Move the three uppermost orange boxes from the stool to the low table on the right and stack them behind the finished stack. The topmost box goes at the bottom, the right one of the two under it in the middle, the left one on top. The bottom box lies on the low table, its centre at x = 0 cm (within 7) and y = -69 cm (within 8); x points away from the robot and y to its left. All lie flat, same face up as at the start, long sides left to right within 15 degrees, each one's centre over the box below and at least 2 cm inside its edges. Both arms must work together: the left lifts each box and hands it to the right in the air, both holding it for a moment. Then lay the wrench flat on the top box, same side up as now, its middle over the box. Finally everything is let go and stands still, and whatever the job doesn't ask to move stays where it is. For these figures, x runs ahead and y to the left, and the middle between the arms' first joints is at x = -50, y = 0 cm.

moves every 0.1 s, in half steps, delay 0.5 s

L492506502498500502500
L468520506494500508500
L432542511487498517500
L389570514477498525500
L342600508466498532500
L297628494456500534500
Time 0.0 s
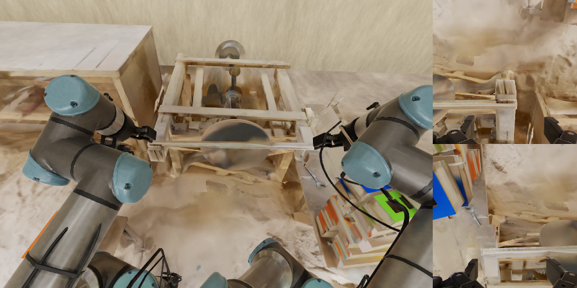C546 R592619362500587549400499502087 L440620367502587549400501503088

L260650470444502535500
L306622468453502524500
L289634440447502521500
L277644409443504513500
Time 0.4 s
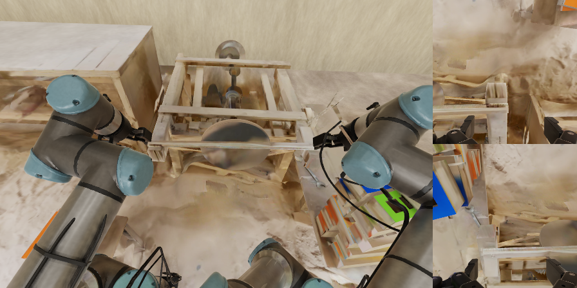C546 R592619362500587549400499502087 L431625368495590544400493502088

L322616421454502508500
L308630389448504501500
L309638359446504495500
L350610381456504492500
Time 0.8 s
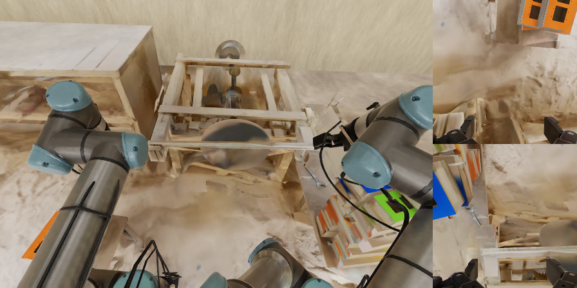C546 R592619362500587549400499502087 L405641366482595525402481505087

L351618357455504488500
L362616345457504482500
L372616336459504478500
L392604343465504478500
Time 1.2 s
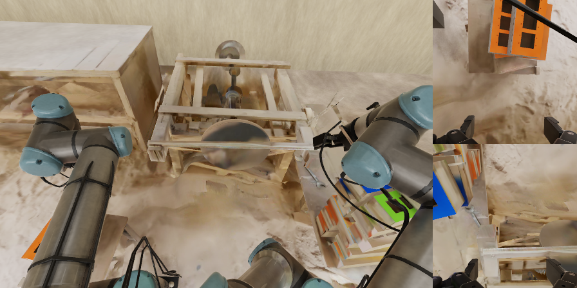C546 R592619362500587549400499502087 L381657355479598505403479511088

L422582374473504481500
L452554412483502487500
L473532447490502491500
L487518473494500494500
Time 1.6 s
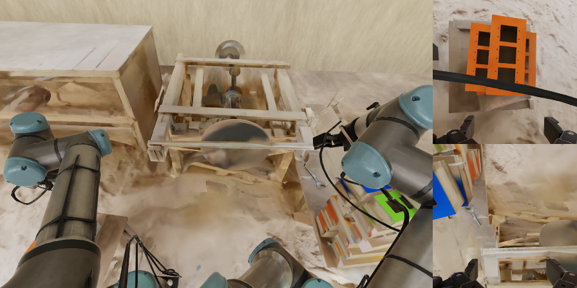C546 R592619362500587549400499502087 L363671338484598486402487516088

L493510486
L498506494
hold
hold
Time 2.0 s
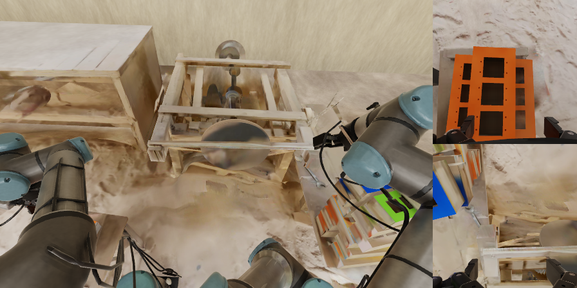C546 R592619362500587549400499502087 L354680324491597476402495518088

hold
hold
hold
R490496497500494500500 L510502503
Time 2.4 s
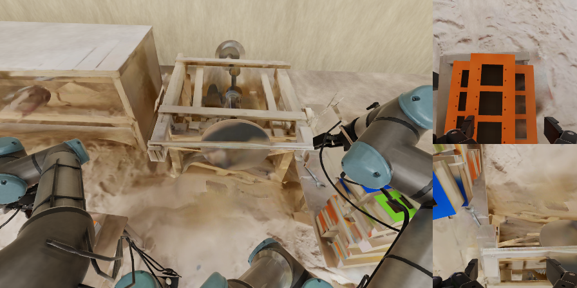C546 R592619362500587549400499502087 L353681322493596475402497518088

R480492495500490500500 L520506505
R470486492500484500500 L530510507
R463482490502482500500 L536514506
R461482490502480500500 L538518508
R459480488502480500500 L538520508
R459480488502478502500 L528524507
R457480488502478502500 L520526503
R457480488502478502500 L512528501
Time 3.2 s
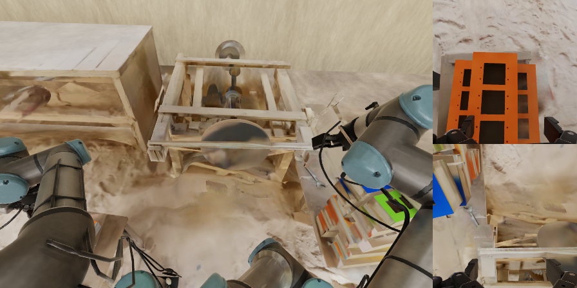C546 R590618362498587549400499498087 L355682322493596475402497518088

R457480488502478500500 L508530500
R459480488502478500500 L504530500
R457480488502478500500 L502532500
R457480488502478500500 L502534500
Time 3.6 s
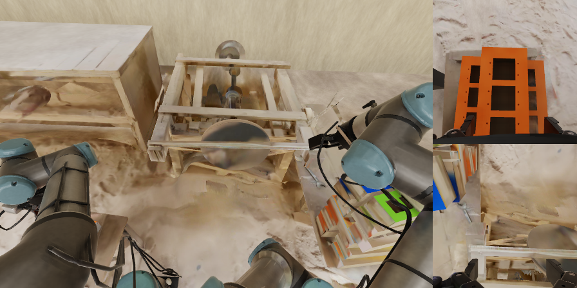C546 R585616360493587549401498489087 L359684323493596475402497518088

R457480488502478500500 L502534500
R457480488502478500500 L502534500
R457480488502478500500 L502534500
R457480488500478500500 L502534500
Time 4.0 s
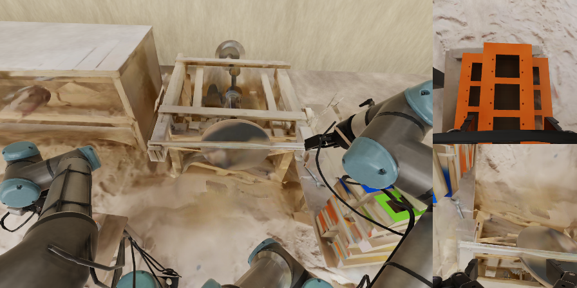C546 R580614359489587549402498480087 L360687323493596475402497518088

R457480488500478502500 L502534500
R457480488500478502500 L502532500
R457482488502478502500 L502532500
R457482488502478502500 L502526498500500500483
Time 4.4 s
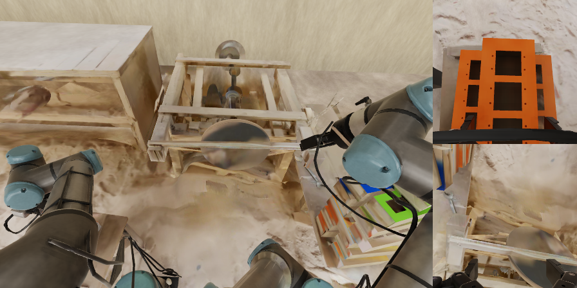C546 R575611357484586548404499471087 L360691323493596475402497518088

R457482488502478500500 L502518498500500500483
R457480488502478500500 L502512498500500500483
R457480488502478500500 L502506500
R459480488502480500500 L500504500500500500489
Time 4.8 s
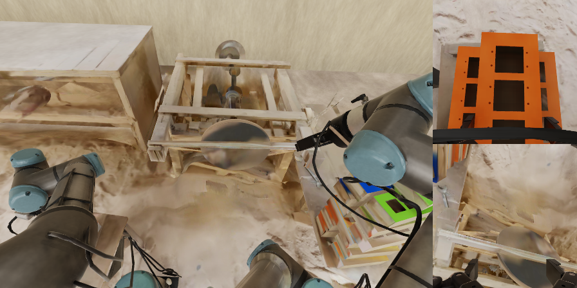C546 R570609356480586547407498463087 L360695323493596475402497518088

R459480490502480500500 L500504498500500500489
R459480488502478500500 L500504498500500500489
R457480488500478502500 L500504498
R457482488500478502500 L502492498
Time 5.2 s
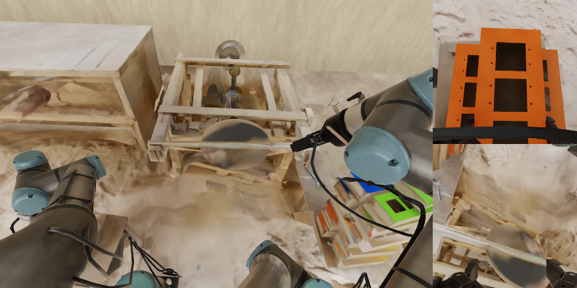C546 R565607354475586545411498454087 L360697323493597475402497518082

R457482488500478502500 L502480498
R457482488502478502500 L502470498500496500490
R459480488502478500500 L502458498500494500490
R459480488502478500500 L504452500500486502490
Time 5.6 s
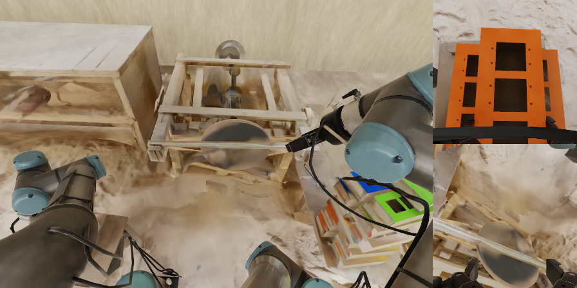C546 R560605353471585544415499447087 L360697324493597475402497518082

R459480488502478500500 L506452498500480502490
R457480488502478500500 L508450498500472502490
R457482488502478502500 L512450497500466500490
R457482488500478502500 L512450495502460500490
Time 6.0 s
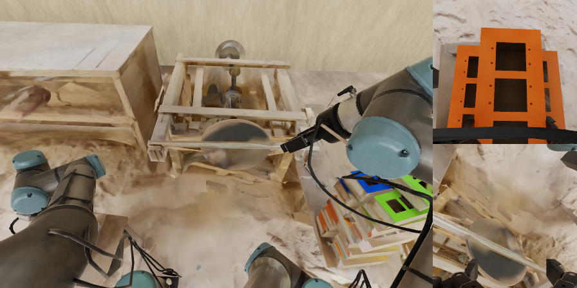C546 R555603351467585541421498439087 L360695323493596475402497517082

R457482488500478502500 L514452495502458500490
R457480488500478500500 L514452495502456500490
R459480488502478500500 L516452495500454500490
R459480488502478500500 L516452495500454500490
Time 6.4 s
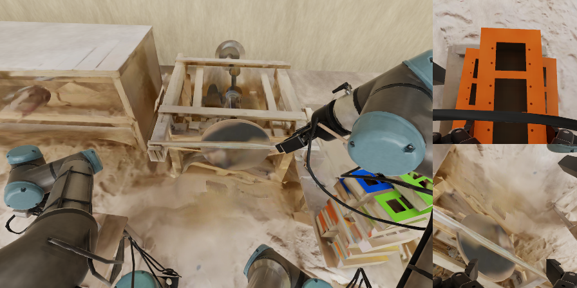C546 R550600350463585538427499432087 L361689323495596474400497508082

R459482490502480500500 L516452495500454500490
R468486492502484500500 L512462495500464500490
R470486492500486502500 L510464496500466502490
R472486491500486502500 L510466496500468502490
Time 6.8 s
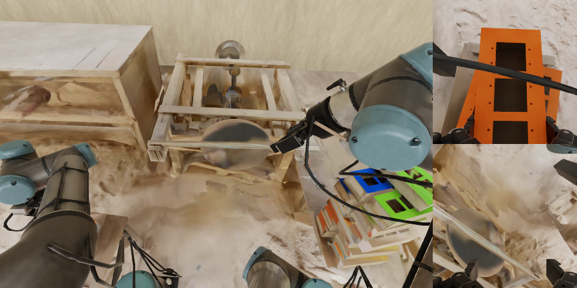C546 R545598348460585535433499426087 L363684322500597474400497491082

R474488493500486502500 L510468498500472502490
R474488493500486500500 L510470498500472500490
R476488493500486500500 L508470498500474500490
R478488493502488500500 L508472498502474500490
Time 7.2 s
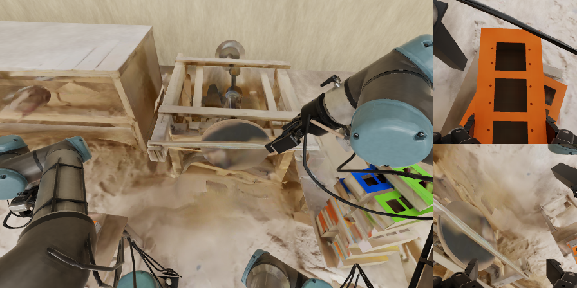C546 R540596347457584532439500421087 L364679322504596474404497473082

R480490493502490500500 L508474498502476500490
R482492495502490500500 L508476498502478500490
R482492495500490500500 L506478498500480500490
R484492495500492500500 L506480498500482500490
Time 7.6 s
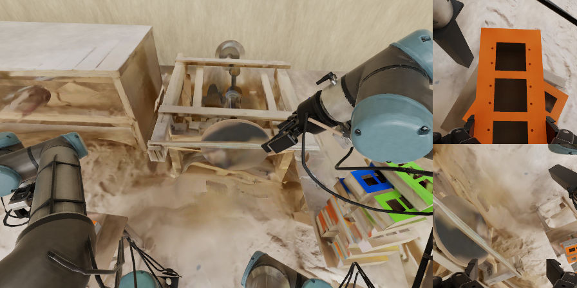C546 R537595346455584530444499417087 L365675322507596474408497462082

R486492497500492500500 L506482498500484500490
R486494497500494500500 L506484498500484502490
R488494497500494500500 L504484498500486502490
R490496497 L504486498500488502490
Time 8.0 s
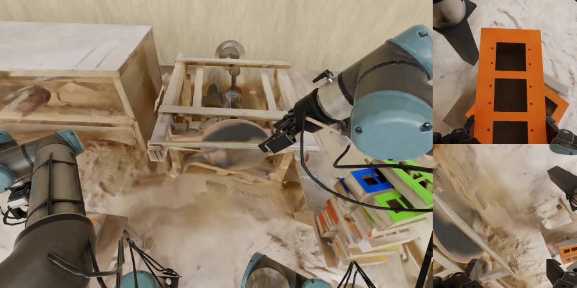C546 R535594345454584528447500415087 L366672321510596475412497453082

R492496498500494500500 L504488498500490500490
R492496498 L504488500502490500490
R492496498 L502490500502492500490
R492496498500496502500 L502490500502492500490
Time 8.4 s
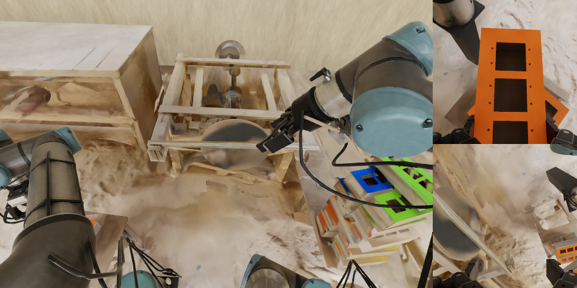C546 R533593345453584527450500413087 L367670321511596476415497447082

R492496498 L502490500500492500490
R492496498500496502500 L502490498500492500490
R492496498 L504490498500492500490
R492496498500496500500 L504490498500492500490
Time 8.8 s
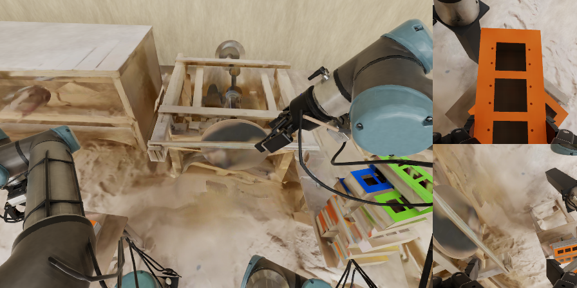C546 R532592345453584526452500412087 L367669321512596476417497444082

R492496498 L504490498500492500490
R492496498500496500500 L502490500500492502490
R494496498 L502490500500492502490
R494496498500496500500 L502490500500492502490
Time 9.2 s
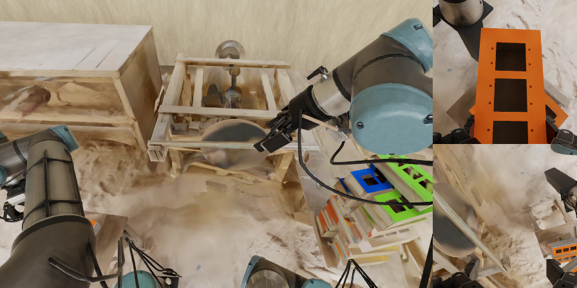C546 R531592344452584525453500412087 L368668321513596477419497441082

R496498498 L502492500
L502494500
L502496500
hold
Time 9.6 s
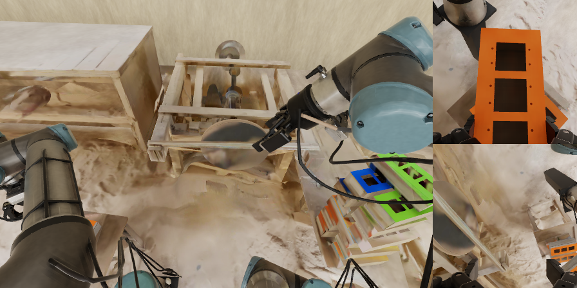C546 R530592344451584525454500411087 L368667321514596477421497439082

hold
hold
hold
hold
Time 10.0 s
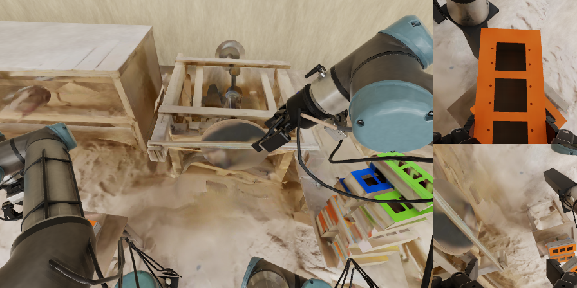C546 R530591344451584524455500411087 L368667321514596477423496437082

L502498504
L507494518
L518486539502498502490
L533476564502496504490
L551466592504492506490
L572454617504490508490
L595442637506488508490
L620432652506486510490
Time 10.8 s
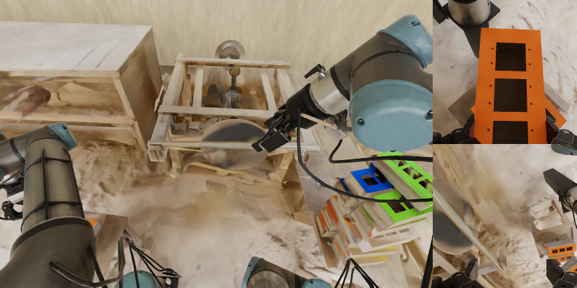C546 R530591344451584524456500410087 L369666322514597478423496436082

L646422661508484508490
L674414664508482508490
L700406660510482505490
L662426620506486504490
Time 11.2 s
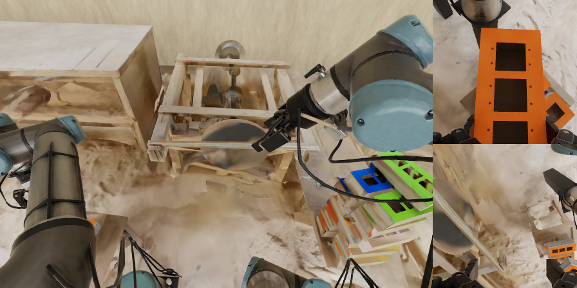C546 R530591344451584524456500410087 L375661333512597480425495434082

L680422611508484502490
L701418600506484502490
L735406594508482500490
L692424569506486500490
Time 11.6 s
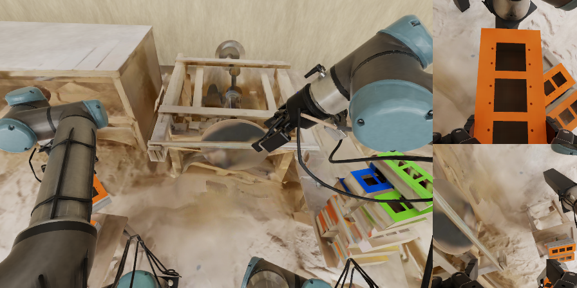C546 R530591344451584524456500410087 L393652353510598484430495429082

L711418556504484498490
L726412539504484496490
L753402521502482494490
L703422512502486494490
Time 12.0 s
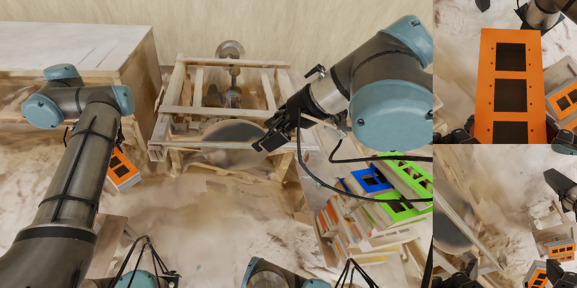C546 R530591344451584524456500410087 L416642367509599488435497424082

L712418493500486492490
L715416475500486492490
L728410457498484492490
L733406438496484490490
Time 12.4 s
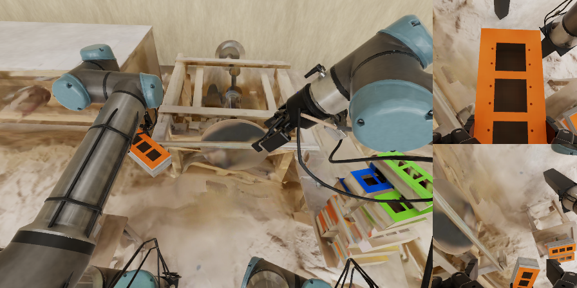C546 R530591344451584524456500410087 L442632374511599490440499420082

L724408423494484490490
L706412412492486490490
L682420407492488492490
L654428410492490494490
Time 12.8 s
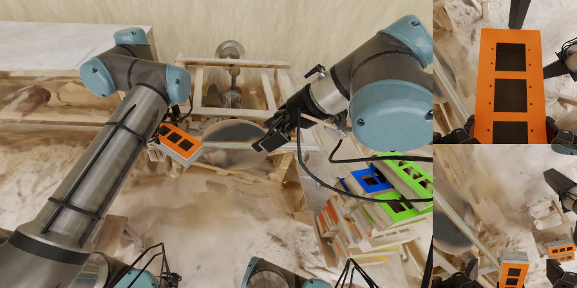C546 R530591344451584524456500410087 L469622373515599491446501416082

L626440418492492494490
L599452431494494496490
L570466448494494496490
L544478466
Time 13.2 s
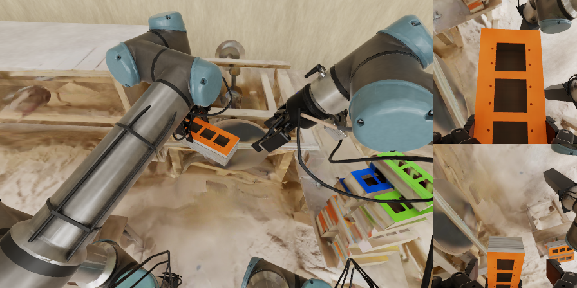C546 R530591344451584524456500410087 L495611364519598490451501413082

L525486481
L511494489
L506496496
hold
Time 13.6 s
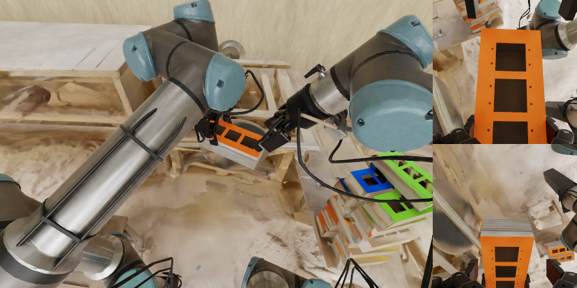C546 R530591344451584524456500410087 L510604355522597488454499411082

hold
hold
hold
hold
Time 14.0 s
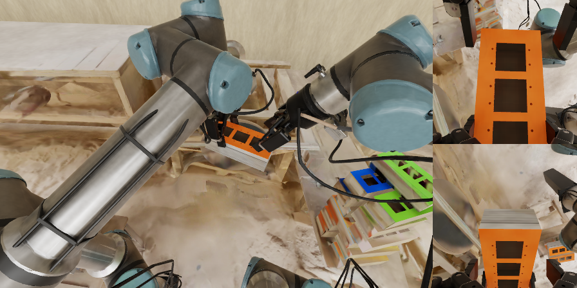C546 R530591344451584524456500410087 L513602352522597487455498411082

hold
R496510504
R492518508
R492518508500500502500
R488522509
R488524507
R486522507
R486522507
R486522507
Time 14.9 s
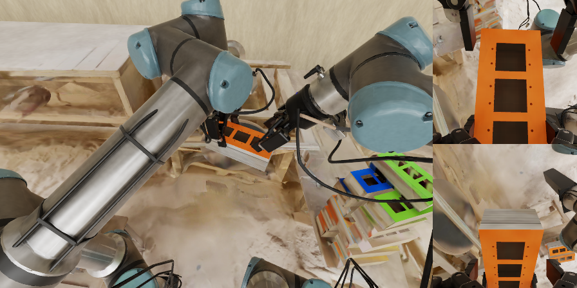C546 R529593345451584524455500410087 L513602352523597487455498411082

R486520507
R486520505
R488518505
R488516505
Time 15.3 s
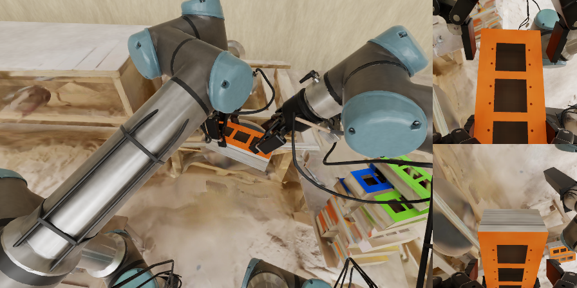C546 R528595345450583524455499410087 L513602352523597487455498411082

R490514504
R490514504
R492512502
R492512502
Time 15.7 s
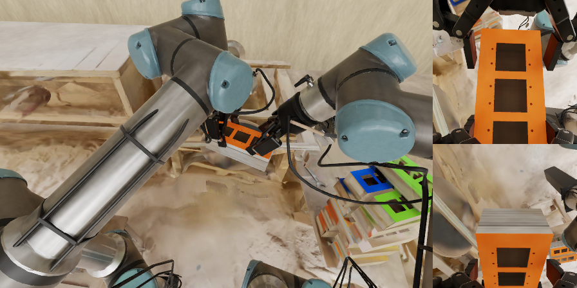C546 R527598346450583524455499410087 L513602352523597487455498411082

R494510502
R494508502
R494508502
R494506500
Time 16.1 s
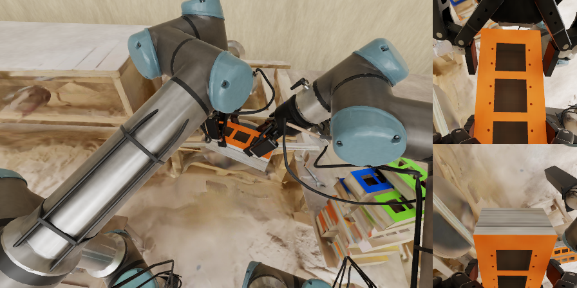C546 R525599347450583524455499410087 L513602352523597487455498411082

R494506500
R494506500
R494508502
R496508502
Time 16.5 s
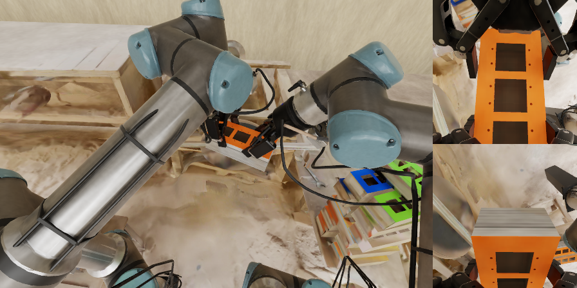C546 R525601347450583524455499410087 L513602352522597487455498411082

R496508502
R496508502
R494506500
R494506500
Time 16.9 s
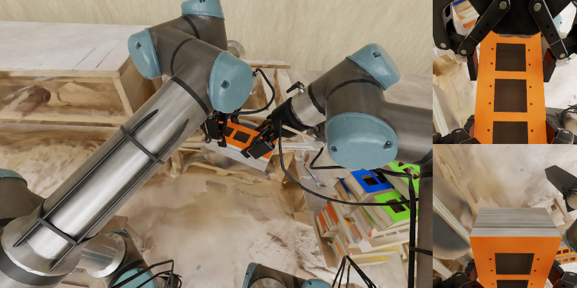C546 R524601347450583524455499410087 L513602352522597487455498411082

R496504500500498500482
R496504500500498500482
R498502500500498500482
hold
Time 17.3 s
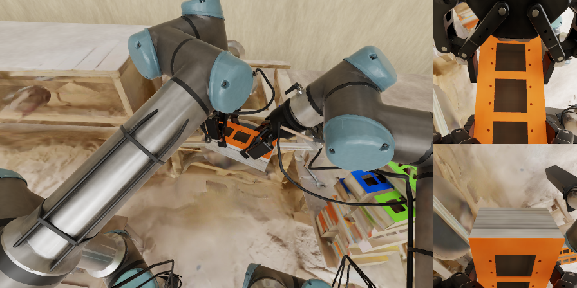C546 R524602348450583524455499410087 L513602352522597487455498411082

R498502500498500500487
R498502500498500500487
R498500500498500500487
hold
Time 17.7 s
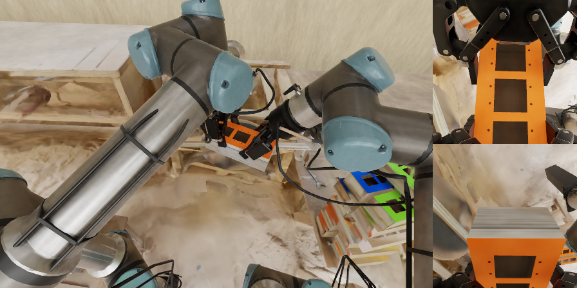C546 R523603348450583524456499410082 L513602352522597487455498411082

hold
hold
hold
hold
hold
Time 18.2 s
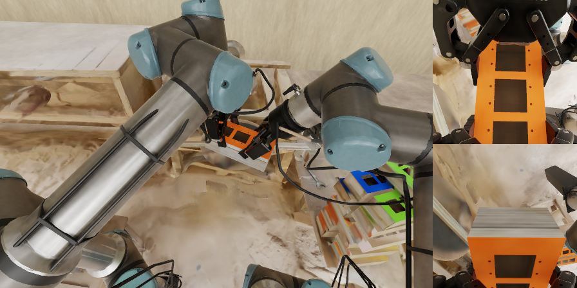C546 R523603348450584523456499410082 L513602352522597487455498410082

hold
hold
L502500500500502500514
L502500500500502500506
L502500500500502500506
L502500500500500500506
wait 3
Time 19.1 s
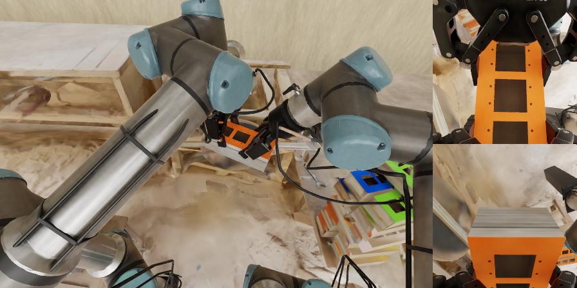C546 R523603348450584523456498410082 L513602352522597487455498411082

hold
hold
hold
hold
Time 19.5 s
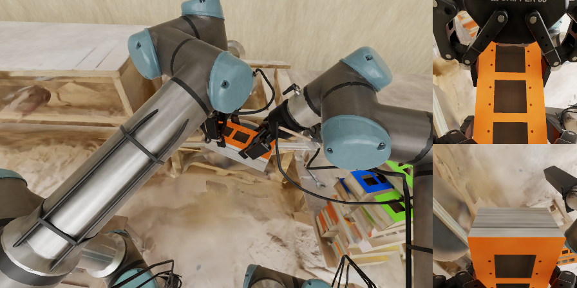C546 R523603348450584523456498410082 L513602352522597487455498411088

hold
L492494502
L484488507
L476482509
L471478511
L469474514
L467474514
L467474516
L467474516
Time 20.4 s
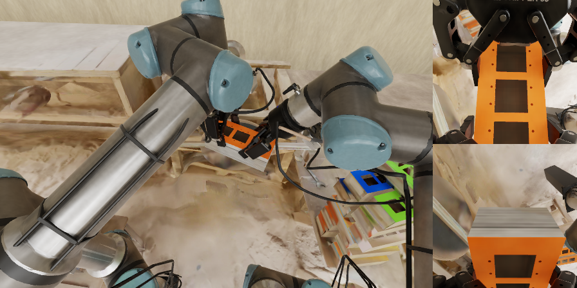C546 R523603348450583523456498410082 L512601353522597487455498411088

L467474516
L467472516
L467472516
L467472516
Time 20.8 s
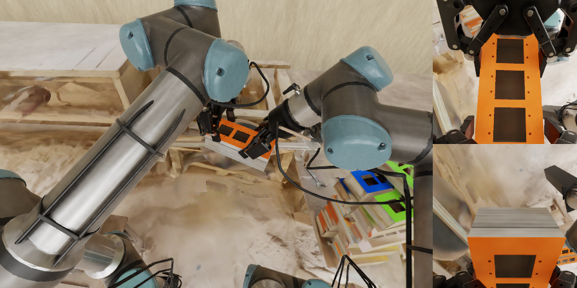C546 R523603348450583523456498410082 L508598355522597487455498411088

L467474514
L467474514
L475480511
L482486507
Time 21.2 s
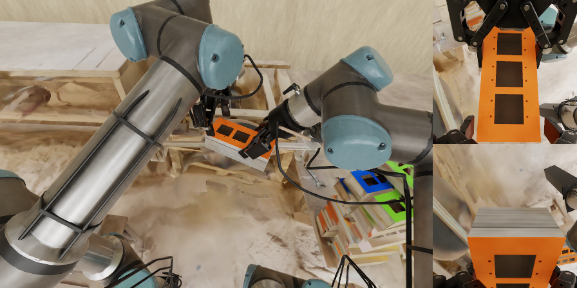C546 R523603348450583523456498410082 L505595357522597487455498411088

L488492505
L494496500
L496498500
hold
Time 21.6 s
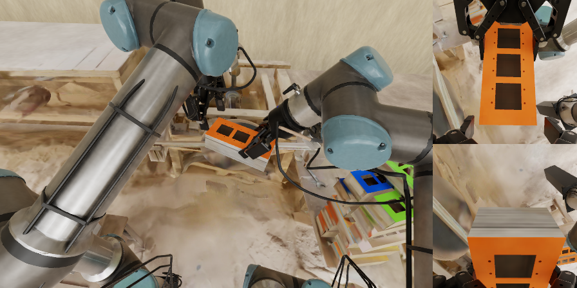C546 R523603348450583523456498410082 L501592358522597487455498411088

hold
hold
hold
R508502508
